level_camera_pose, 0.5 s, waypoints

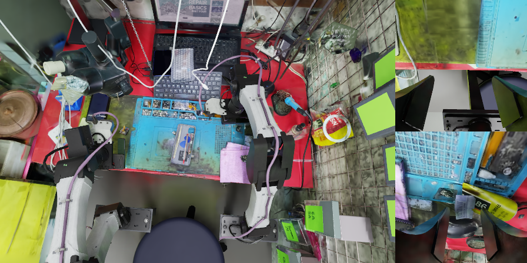R 169 838 316, -10 99 -5, -9 4 99, 46. L -296 802 146, 2 91 42, 100 0 -7, 86. Camera 885, 1 96 29, 100 -1 0
R542710329490599495491504599046 L426700286502591542600500493086

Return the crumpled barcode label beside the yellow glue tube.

R544699326490599495490504599062 L426700286502591542600501493087
